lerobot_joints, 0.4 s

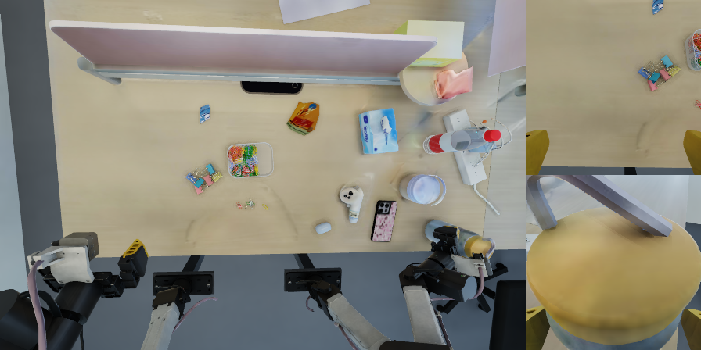R joints -69 102 41 40 0 -1, 169 -671 117, 34 -88 -34, -93 -36 0, 94. L joints 14 76 97 -83 6 13, 273 279 317, 49 1 -87, 0 -100 -1, 94. Camera 459 1 762, -10 -6 -99, 1 -100 6
{"right_j1.pos": -69.3, "right_j2.pos": 101.6, "right_j3.pos": 41.1, "right_j4.pos": 40.3, "right_j5.pos": 0.0, "right_j6.pos": -0.6, "right_grip.pos": 100, "left_j1.pos": 13.7, "left_j2.pos": 75.8, "left_j3.pos": 97.5, "left_j4.pos": -83.2, "left_j5.pos": 6.3, "left_j6.pos": 12.6, "left_grip.pos": 100}

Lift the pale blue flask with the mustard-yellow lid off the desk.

{"right_j1.pos": -69.1, "right_j2.pos": 104.9, "right_j3.pos": 45.6, "right_j4.pos": 40.8, "right_j5.pos": 0.2, "right_j6.pos": -0.4, "right_grip.pos": 100, "left_j1.pos": 13.7, "left_j2.pos": 75.8, "left_j3.pos": 97.5, "left_j4.pos": -83.2, "left_j5.pos": 6.3, "left_j6.pos": 12.6, "left_grip.pos": 100}
